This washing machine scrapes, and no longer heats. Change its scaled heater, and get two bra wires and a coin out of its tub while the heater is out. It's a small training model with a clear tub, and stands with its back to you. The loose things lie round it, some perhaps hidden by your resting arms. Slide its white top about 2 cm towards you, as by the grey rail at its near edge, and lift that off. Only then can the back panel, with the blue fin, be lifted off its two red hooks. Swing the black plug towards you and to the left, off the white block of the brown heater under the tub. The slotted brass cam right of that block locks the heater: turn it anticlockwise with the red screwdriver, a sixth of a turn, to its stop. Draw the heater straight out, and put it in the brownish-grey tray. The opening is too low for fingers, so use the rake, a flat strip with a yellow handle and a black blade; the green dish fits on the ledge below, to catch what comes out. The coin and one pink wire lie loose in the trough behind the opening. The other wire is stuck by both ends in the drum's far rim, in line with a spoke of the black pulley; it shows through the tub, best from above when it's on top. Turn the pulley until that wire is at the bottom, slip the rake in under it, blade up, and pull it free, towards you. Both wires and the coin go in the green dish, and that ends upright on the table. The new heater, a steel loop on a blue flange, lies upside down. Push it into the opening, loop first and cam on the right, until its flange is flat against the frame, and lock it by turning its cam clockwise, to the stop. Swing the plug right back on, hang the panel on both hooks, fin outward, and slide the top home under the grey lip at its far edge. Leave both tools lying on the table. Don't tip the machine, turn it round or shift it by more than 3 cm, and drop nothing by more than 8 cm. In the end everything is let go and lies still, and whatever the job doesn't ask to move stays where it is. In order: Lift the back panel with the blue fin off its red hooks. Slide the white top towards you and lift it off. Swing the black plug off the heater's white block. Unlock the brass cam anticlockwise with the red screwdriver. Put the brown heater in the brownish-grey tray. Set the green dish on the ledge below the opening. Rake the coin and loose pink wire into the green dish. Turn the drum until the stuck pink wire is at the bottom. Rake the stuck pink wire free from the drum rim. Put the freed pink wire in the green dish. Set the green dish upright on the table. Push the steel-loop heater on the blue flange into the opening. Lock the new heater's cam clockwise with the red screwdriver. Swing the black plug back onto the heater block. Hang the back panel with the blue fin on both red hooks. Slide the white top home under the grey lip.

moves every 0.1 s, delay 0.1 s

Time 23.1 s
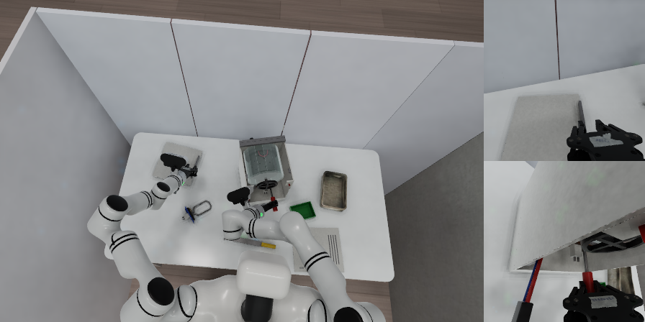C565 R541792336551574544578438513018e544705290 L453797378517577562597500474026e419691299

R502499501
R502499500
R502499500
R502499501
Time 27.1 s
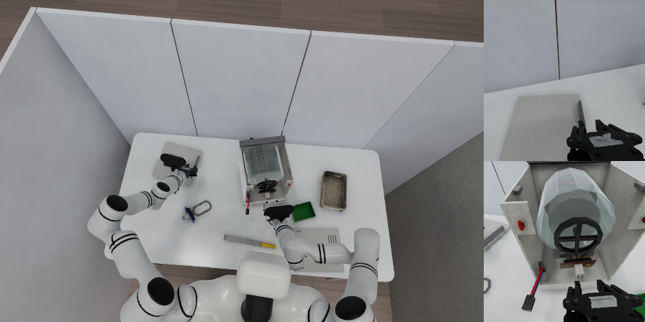C565 R537787338491569572599498515033e596720278 L453797378517577562597500474026e419691299

R491495511506497499500e496508495
R496500502e498507494
R499502499
hold
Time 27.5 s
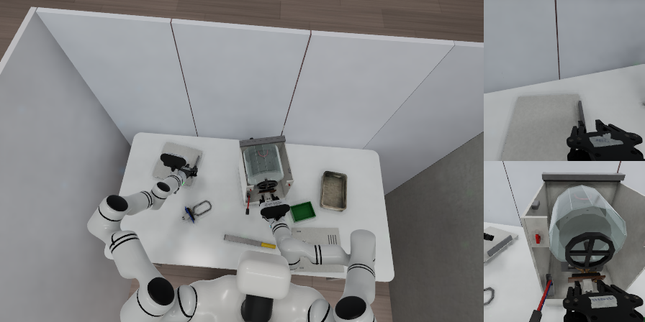C565 R534786341489565575598496517033e595721277 L453797378517577562597500474026e419691299

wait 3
R502509503501499501500
R504518506502499502500
R507524505
R506521506500499500500e503511485
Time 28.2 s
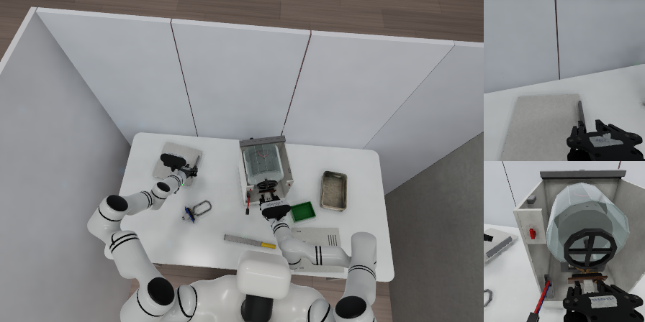C565 R535790343487563576598498518033e596723275 L453797378517577562597500474026e419691299

R501514506e501512485
R502511506
R499504504501500501467
R500501501501500501467
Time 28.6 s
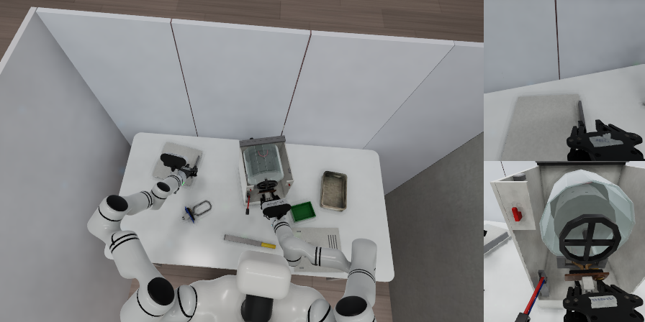C565 R536795345487563577598498519027e596726271 L453797378517577562597500474026e419691299

R499502498499500500480
R499502498499500500483
R500501499499500500483e500503496
R500501499500500500483
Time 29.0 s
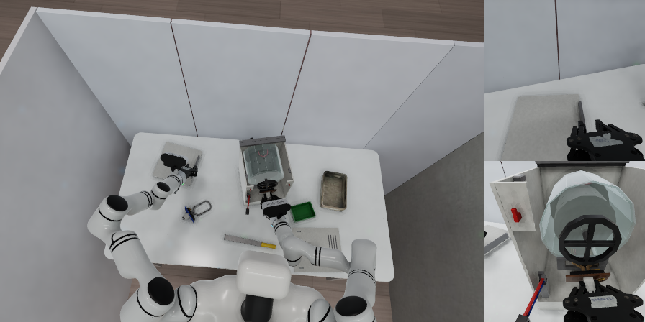C565 R536795346486563577598497520018e596726271 L453797378517577562597500474026e419691299

hold
hold
hold
hold
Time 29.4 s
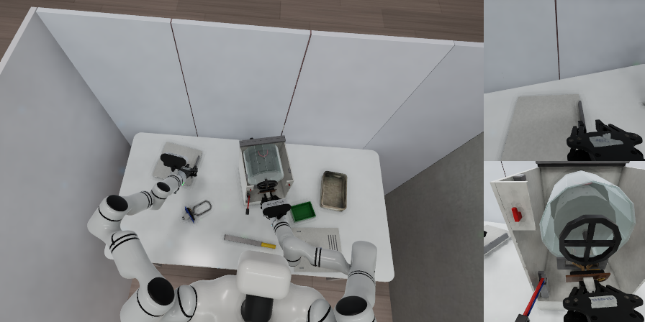C565 R536795346486562577598498519018e596727270 L453797378517577562597500474026e419691299

R500498496496501500490
R500495494492502500490
R499491493491502500490
R498489493491501499490
R504491483495495499490
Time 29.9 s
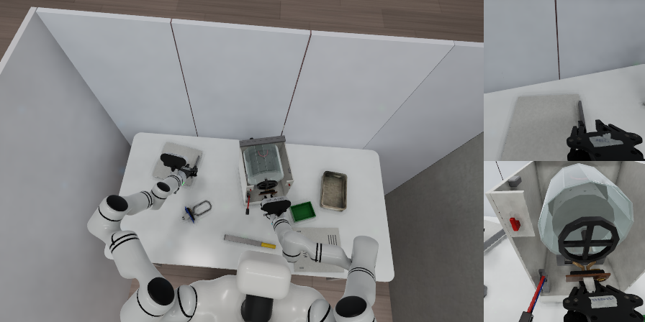C565 R536794342489571569599499517018e597724273 L453797378517577562597500474026e419691299

R511493473498490500490
R518499462499489500490
R518498460500489500490
R527498458498487499490
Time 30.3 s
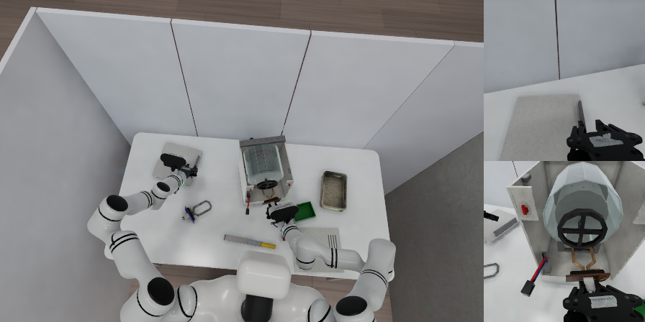C565 R540792331481573566596500529018e608717268 L453797378517577562597500474026e419691299

R538495461498486498490e549463459
R553494471497486496490e546446462
R560495478496488495490
R567495498496497494490
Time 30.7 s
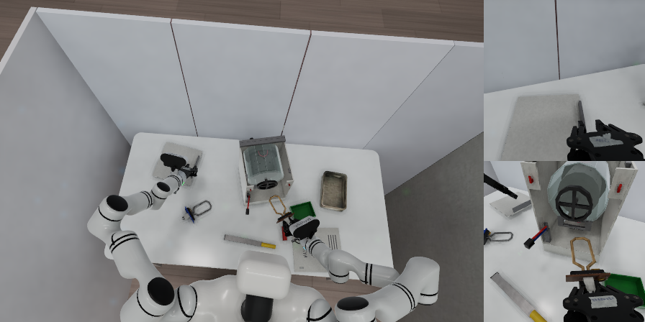C565 R556791316471577557588499547018e625702256 L453797378517577562597500474026e419691299

R567499508493505495490
R563500526494514496490
R559502536494520498490
R553504542494525499490
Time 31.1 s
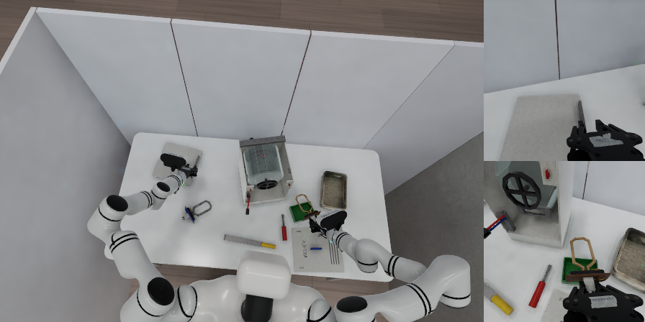C565 R585792322483584551595500531018e627683258 L453797378517577562597500474026e419691299

R552504547494528498490
R544504548495528499490
R541504548495527499490e476500537
R527509534497518499490e484512522
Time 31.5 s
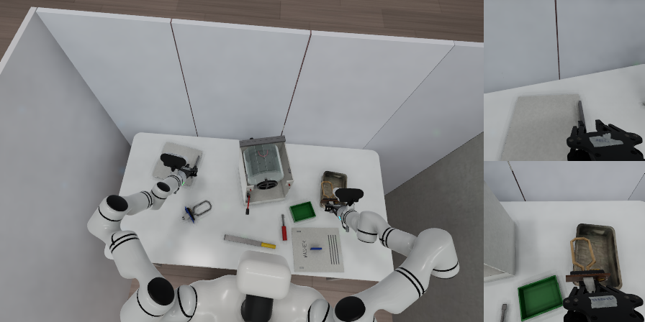C565 R603795337502589545600501494018e622679271 L453797378517577562597500474026e419691299

R515511524500510499490
R504509508500504500490
R501502504e500505500
hold
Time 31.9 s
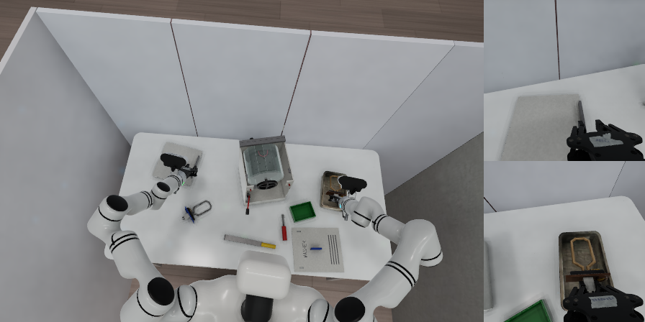C565 R609798344508590543598500480018e617683276 L453797378517577562597500474026e419691299

hold
hold
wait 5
R501512500500499500490
R502525499500498500490
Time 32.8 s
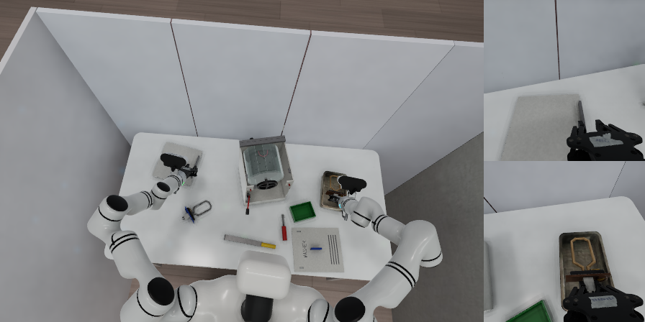C565 R608799344508590544598500481018e618685276 L453797378517577562597500474026e419691299

R503530497
R503528498e499530494
R501515500500500500514e502523491
R500504500500502501513
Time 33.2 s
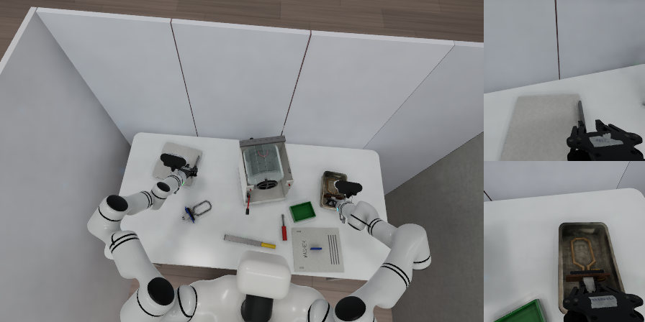C565 R609809344507590544599500484018e617693275 L453797378517577562597500474026e419691299

R501500500500501500511
hold
hold
hold
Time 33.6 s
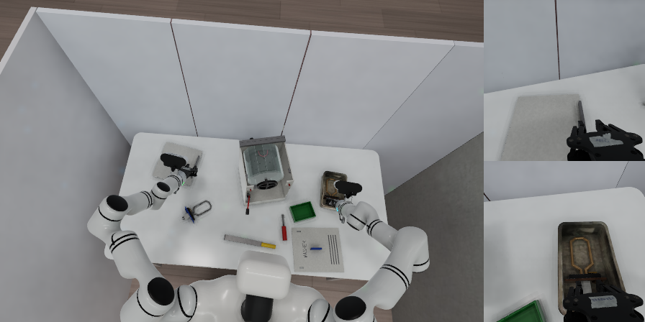C565 R609809344508590544598500483030e618694274 L453797378517577562597500474026e419691299

hold
R500491497
R500480495
R497471493501498500500
R494468491502497500500e517486479
R482481481508491500500e521505462
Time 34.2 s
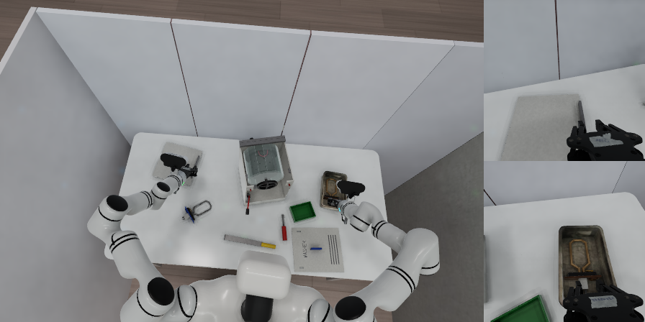C565 R608800341507589545599500485030e622692267 L453797378517577562597500474026e419691299

R474494473513486501500
R461511463513479503495
R459517467516476503495
R467519473512482504494
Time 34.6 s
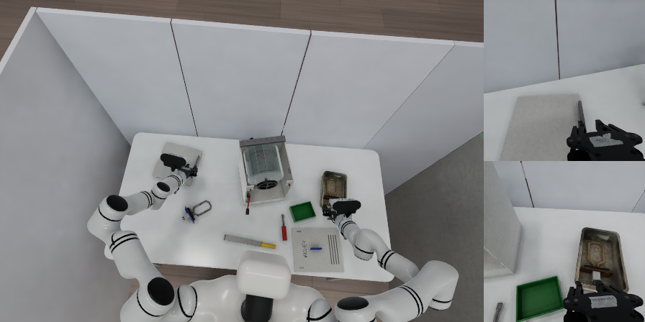C565 R597799333494578562599499511027e627698250 L453797378517577562597500474026e419691299

R479517482508488504500
R493508495505494501500
R499504497
hold
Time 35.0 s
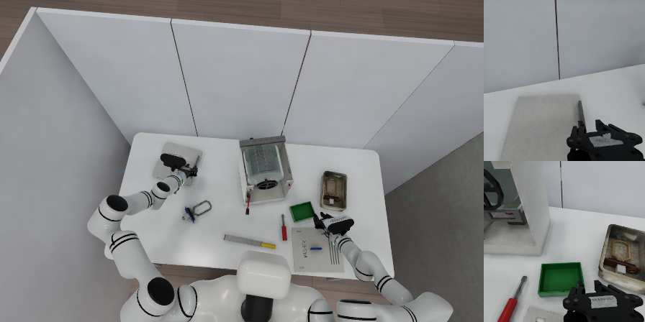C565 R589804327482571568597500526023e625710235 L453797378517577562597500474026e419691299

hold
hold
R497508505
R495517511
R494518512
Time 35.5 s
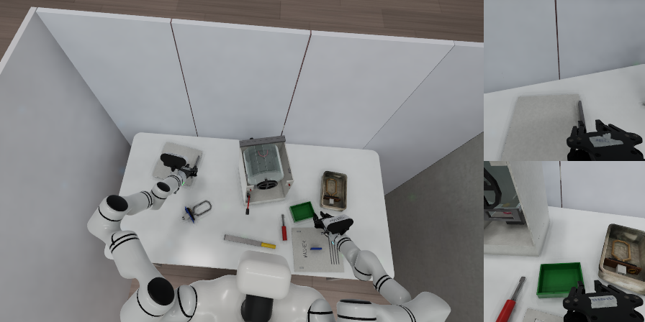C565 R589806328482571568597500526023e624712235 L453797378517577562597500474026e419691299

R496515510
R497512508
R497509508
R497508508
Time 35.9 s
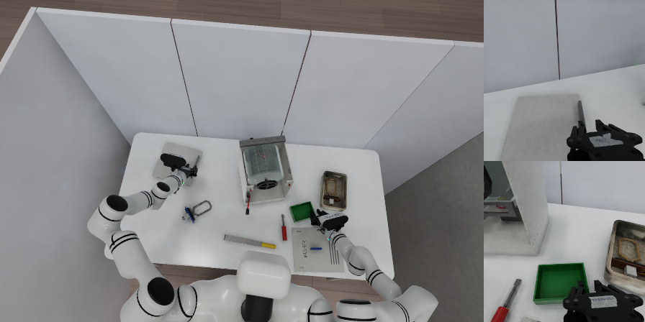C565 R588812332482571568597500526023e620717239 L453797378517577562597500474026e419691299

R497508508
R498505504500500500477
R499501502500500500477
R500499501500500500489
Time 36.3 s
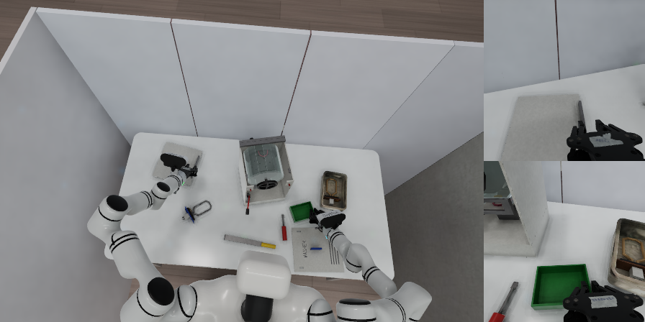C565 R587814334482571568597500526003e619719241 L453797378517577562597500474026e419691299

hold
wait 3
R497488500
R495476499
R477474498500502500497
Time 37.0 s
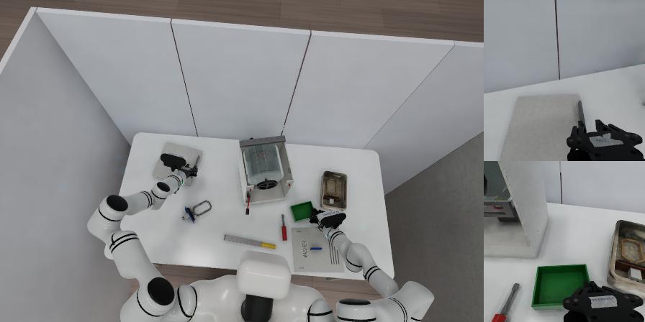C565 R586810335482571568597500525003e619718242 L453797378517577562597500474026e419691299

R461479495500503500498
R440482492500503501498
R433484492500504501498
R430485492500504502498
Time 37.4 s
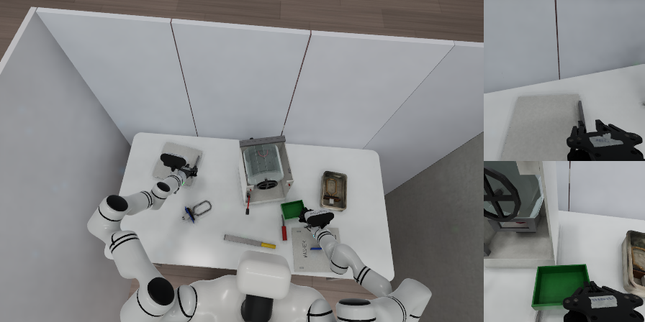C565 R571803333487572569598499519003e617720244 L453797378517577562597500474026e419691299

R435486493500504501498e462531521
R453492507e468520528
R467496520500501501498
R486501536
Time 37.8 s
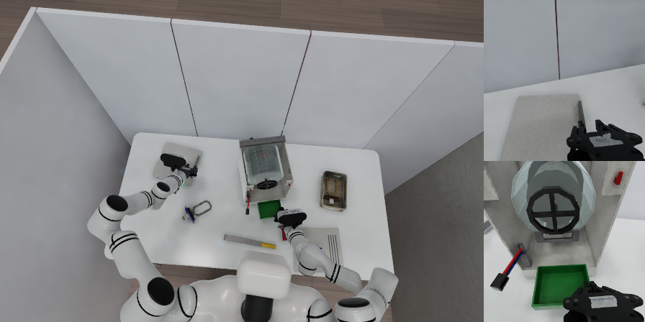C565 R548799333489572569599500515003e605730252 L453797378517577562597500474026e419691299

R490504544
R497506537
R498509524
R499507510500500499518
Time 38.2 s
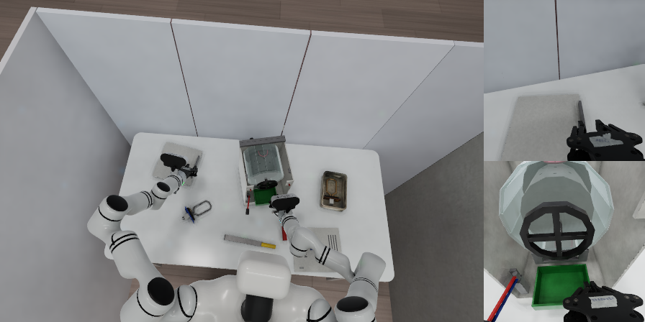C565 R545802348490572569599500514003e598730262 L453797378517577562597500474026e419691299

R499502504500500500518
R499500501500500500513
hold
hold
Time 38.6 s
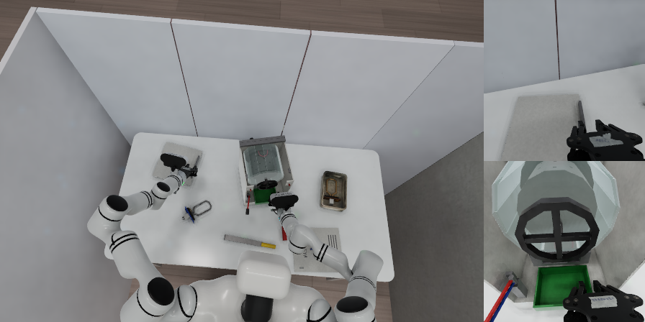C565 R545802349490572569599500514019e597730264 L453797378517577562597500474026e419691299

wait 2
R501491498
R501482495
R502477485503491492500
R502476476506482483500
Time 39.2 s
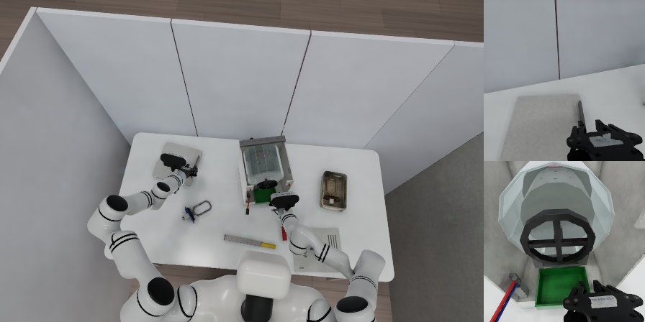C565 R545798347491571570599497516019e599729264 L453797378517577562597500474026e419691299

R505485467508473473500
R508490464511466465500
R513505472511465462506
R516515482510467461506
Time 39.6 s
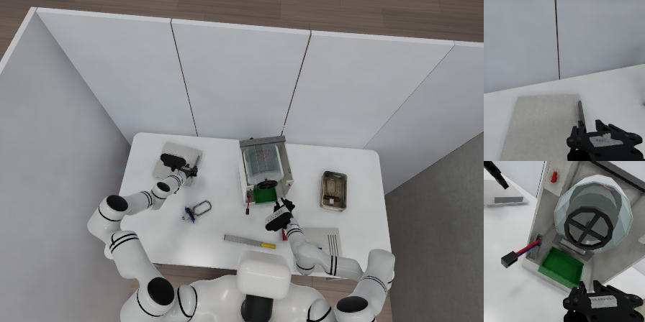C565 R548791336490564576573453549020e606724264 L453797378517577562597500474026e419691299

R521524496511470461507
R522529504511471463500e503501494
R520527506508479472500e503505488
R518523504504488482500
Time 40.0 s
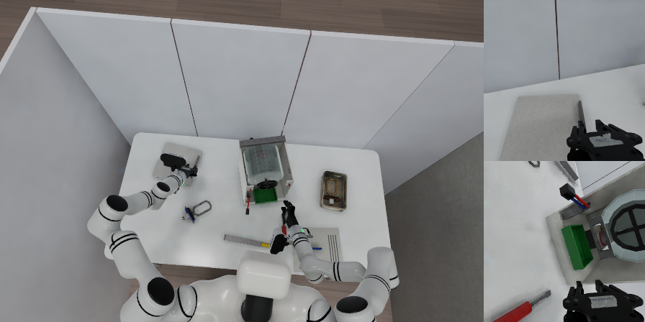C565 R554799336488557582513420558028e608721264 L453797378517577562597500474026e419691299

R508512502502494491500
R502505500500498497500e500503495
R499501499
hold
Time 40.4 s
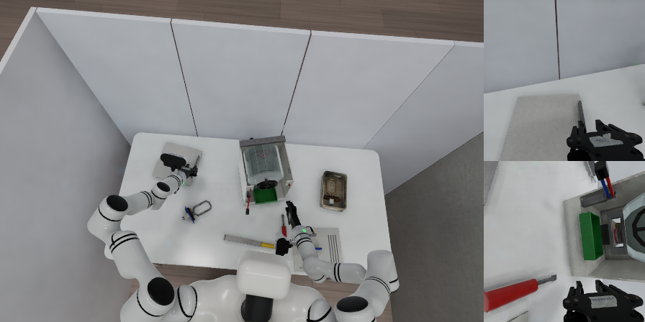C565 R558803337488556582498417556028e608722263 L453797378517577562597500474026e419691299

hold
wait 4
R494500491493501502500
R488499482487502503500
R475493471478503506500e504486513
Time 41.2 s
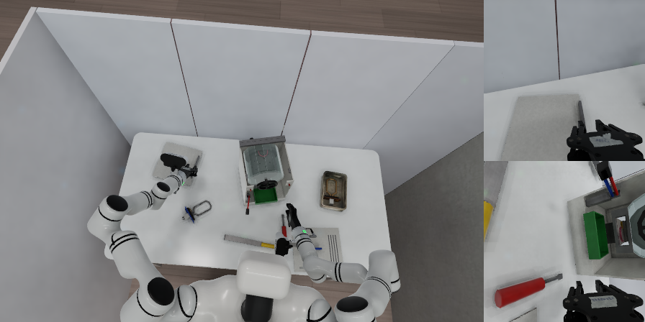C565 R557804333489562577500422563028e609721264 L453797378517577562597500474026e419691299

R469493461470504508500e501481522
R463490458469504511505
R466492457469504510505
R472497457470503509505
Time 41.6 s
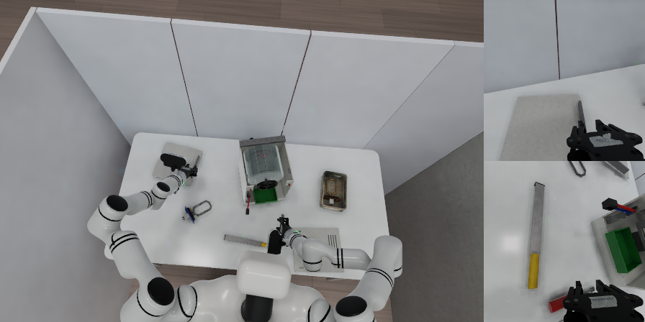C565 R546805314484589543513459590031e609713273 L453797378517577562597500474026e419691299

R474499462472502508500
R485502473479502506500
R490501487488502504500
R497502494494501501500
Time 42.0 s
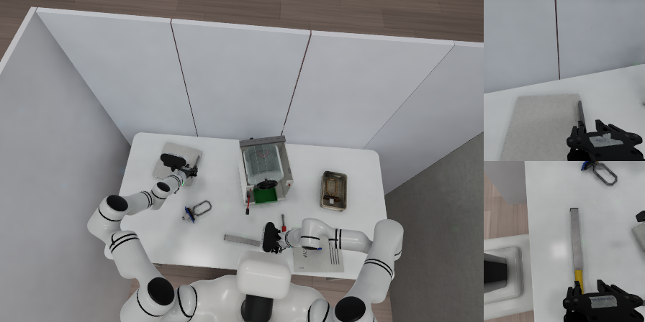C565 R536805298474596508518497598034e606704281 L453797378517577562597500474026e419691299

hold
Re501504497
Re501504497
hold
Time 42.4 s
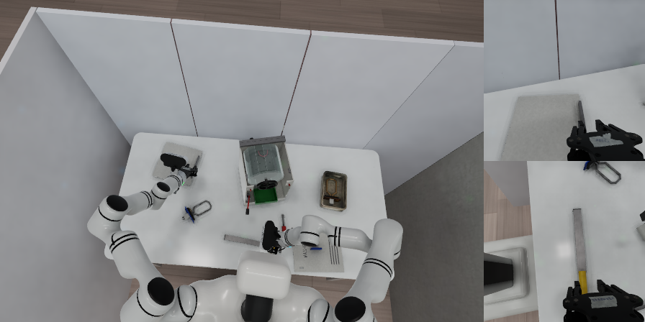C565 R535805297474596505518500598034e606704282 L453797378517577562597500474026e419691299

hold
hold
R498509500
R496518500
R495519498
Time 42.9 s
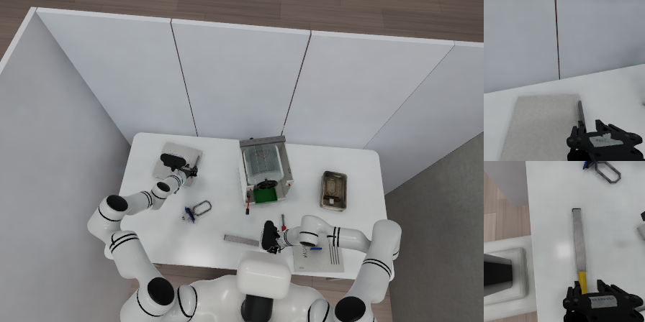C565 R535808297474596505518500598034e605706281 L453797378517577562597500474026e419691299

R496516498
R497512499
R498511499e497513493
R497511500e497514492
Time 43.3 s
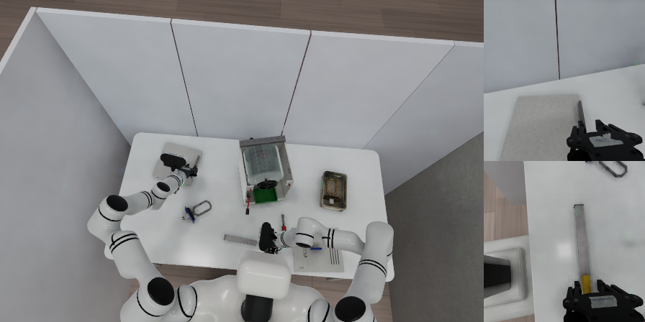C565 R533813297474596505518500598034e602710281 L453797378517577562597500474026e419691299

R497510500
R498506500500501500466
R499502500500501500466
R500501498500500500479
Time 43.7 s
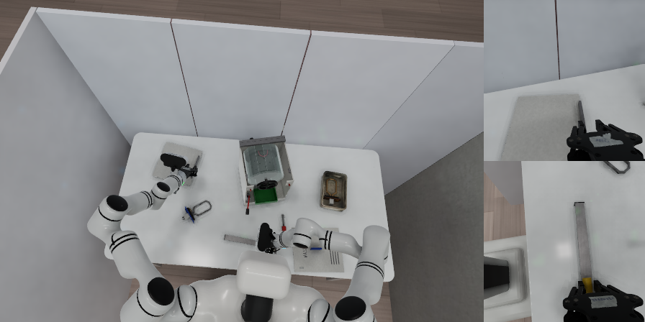C565 R533816298474596505519500598018e601714279 L453797378517577562597500474026e419691299

R500500499500500500485
R500500498499500500485
R500500499499500500485
hold
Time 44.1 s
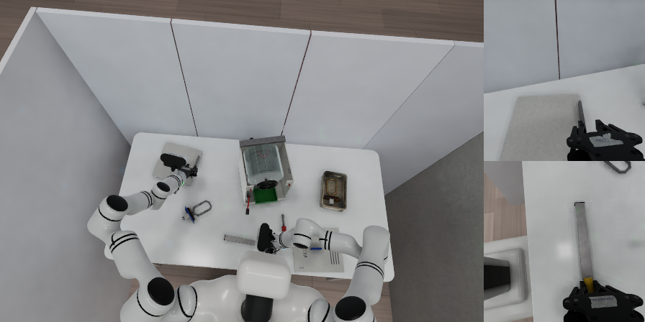C565 R532816297474596505519500598015e601714279 L453797378517577562597500474026e419691299

hold
hold
R501487501500501500490
R501474500
R502453500499511503490
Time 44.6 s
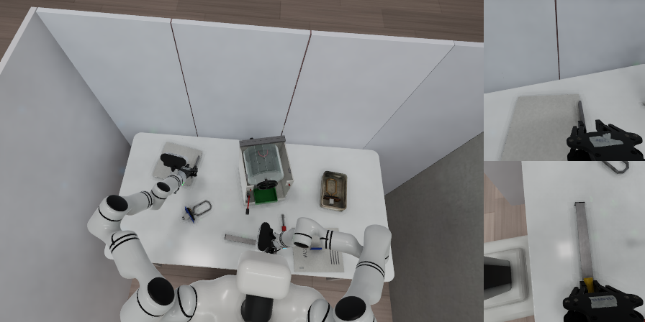C565 R533811297474596505520501598015e604711279 L453797378517577562597500474026e419691299

R506440500498522505490
R510438501499536506490
R512442500499546506490
R510470498501547503490
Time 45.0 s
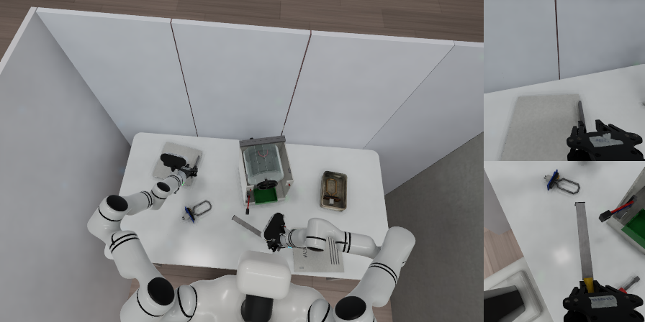C565 R537788298473595516568507573016e609708276 L453797378517577562597500474026e419691299

R507497501504546499490
R498519498502538497490
R492529503501531496490
R490523511500519497490e463521507
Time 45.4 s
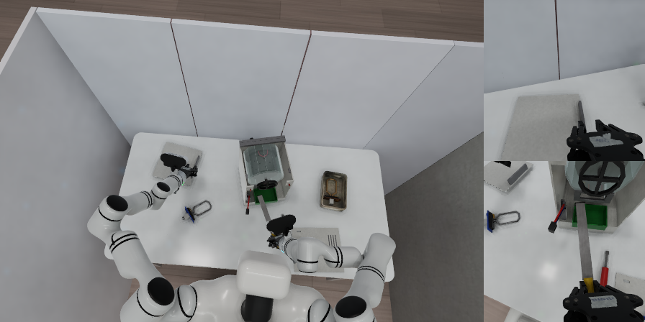C565 R539790302489594533596502527016e601719275 L453797378517577562597500474026e419691299

R489512516499508498490e478504510
R493503514500503500490
R497501505
hold
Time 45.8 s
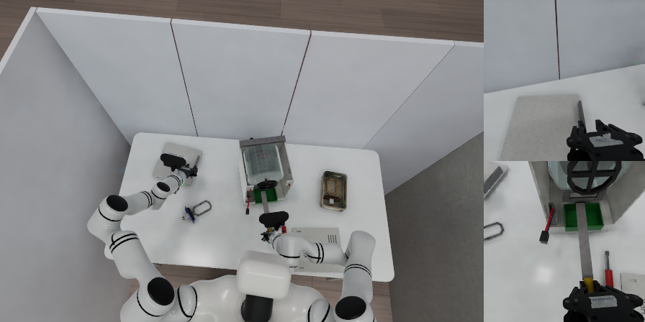C565 R536795306495594534599500514016e592723277 L453797378517577562597500474026e419691299

hold
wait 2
R498499507
R496498515500500499490
R495497523
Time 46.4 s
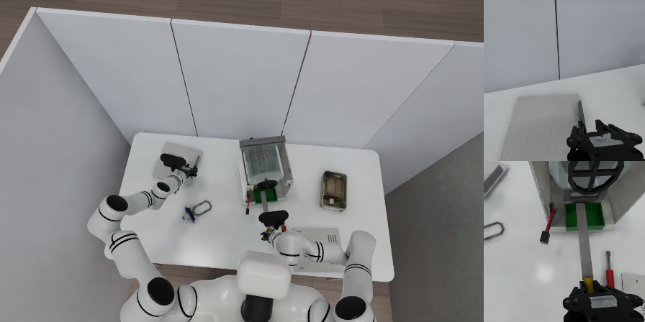C565 R536795308495594533599500514016e592723278 L453797378517577562597500474026e419691299

R494497525
R495496529
R495496533
R496496535
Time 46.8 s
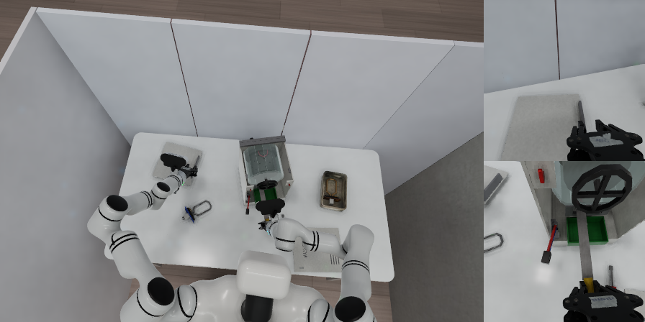C565 R534794318496594533599499515016e589720282 L453797378517577562597500474026e419691299

R496497534
R496497532
R496497529
R497499518498501500490
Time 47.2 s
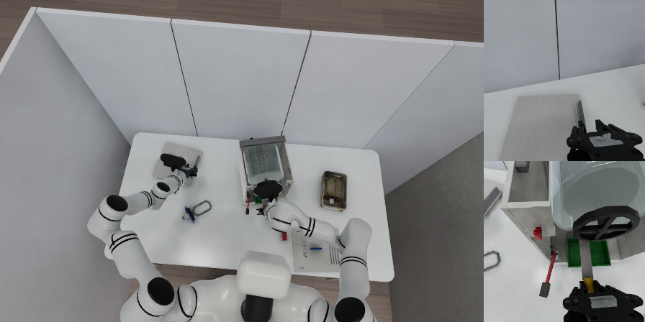C565 R532793332496594533599499515016e585716286 L453797378517577562597500474026e419691299

R498501510496501500490
R500501497496501499490
R501499488497500499490
R502499478497500499490
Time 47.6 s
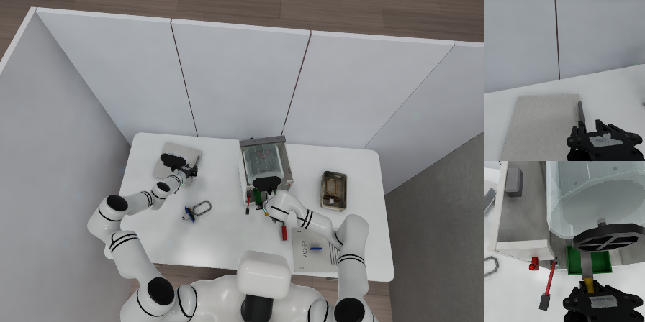C565 R532793333497596529599499514016e584714288 L453797378517577562597500474026e419691299

R503499475
R505499474498499500490
R504499474
R504499475
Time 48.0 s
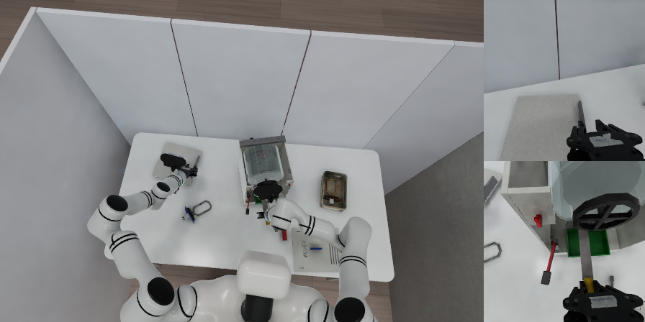C565 R533792323497597526599500514016e586716286 L453797378517577562597500474026e419691299

R503500474
R504501475
R504501476
R503503480
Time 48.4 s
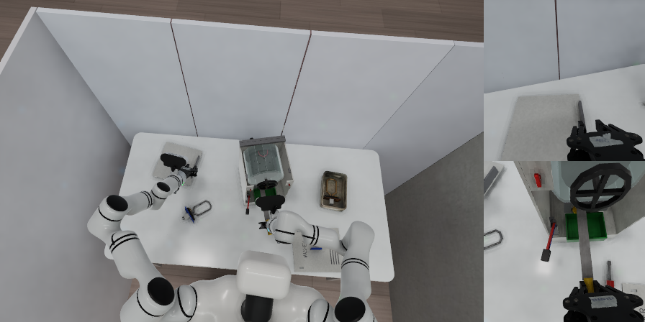C565 R535792314497597526599500514016e589718283 L453797378517577562597500474026e419691299

R503505482
R503505481
R502505480
R502503479
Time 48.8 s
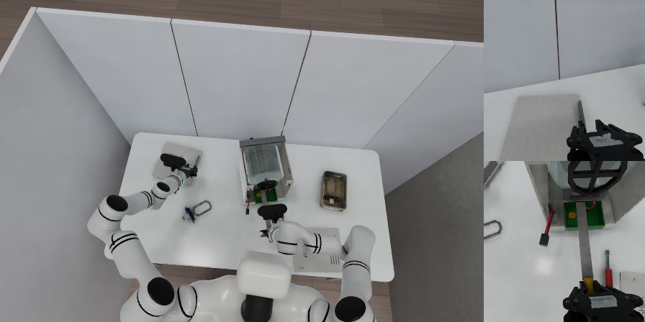C565 R536794307497597526599500514016e590721281 L453797378517577562597500474026e419691299

R502501479
R501500487
R499500495
hold
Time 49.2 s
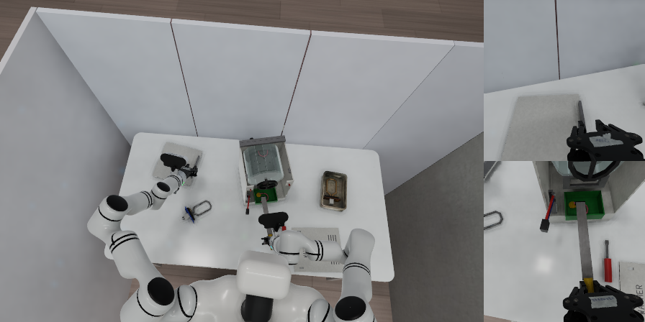C565 R537794301497597525599500514016e591722278 L453797378517577562597500474026e418691298

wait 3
L507495491501506498500
L514490482502511496500
L521484466503519493500
L528479456505525491500
